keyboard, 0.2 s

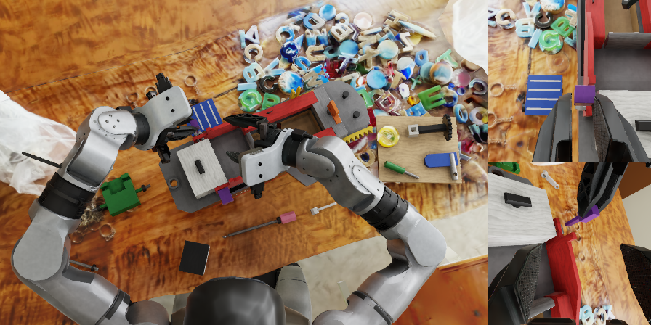R -22 690 202, -85 41 32, -6 -69 73, 60. L -88 701 229, 63 72 29, 41 1 -91, 13. Camera 846, 0 97 23, 100 0 0

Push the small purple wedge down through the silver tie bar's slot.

L> a1 f1 x13
